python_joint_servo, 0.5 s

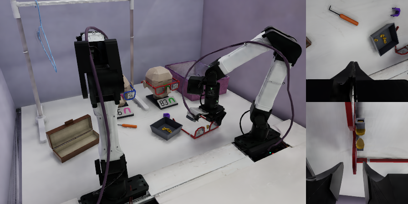R joints 43 83 42 -53 -1 -55, 148 -204 44, -6 -2 -100, 99 13 -6, 30. L joints -10 86 81 -59 19 -11, 306 192 208, 34 -40 -85, -13 -92 38, 0. Camera -466 417 610, 78 -39 -49, -45 -89 1
right.servo_j([0.749, 1.447, 0.740, -0.919, -0.022, -0.958])
right.gripper.move(0.030)
left.servo_j([-0.168, 1.500, 1.406, -1.026, 0.334, -0.191])
left.gripper.move(0.000)

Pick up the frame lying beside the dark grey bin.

right.servo_j([0.752, 1.454, 0.739, -0.904, -0.016, -0.956])
right.gripper.move(0.026)
